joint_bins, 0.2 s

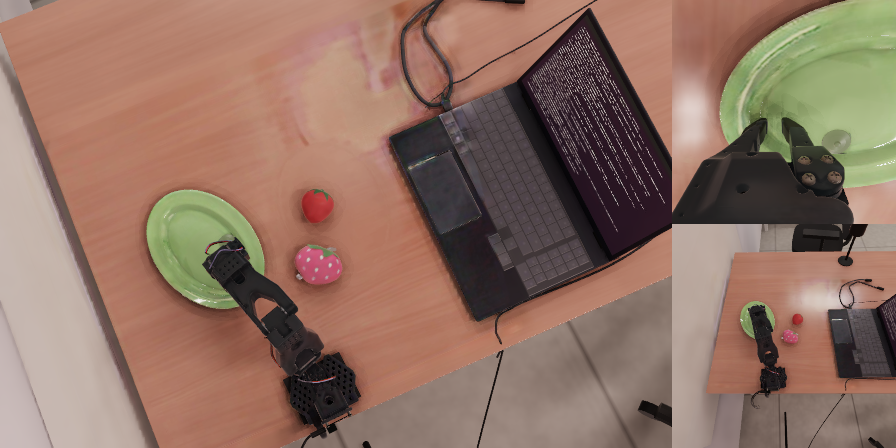R joints -15 14 10 67 -3, 210 53 23, -1 0 -100, 99 15 -1, 11. Camera -96 15 1587, 19 -9 -98, -44 -90 0

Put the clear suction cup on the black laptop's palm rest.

133 165 55 164 126 25
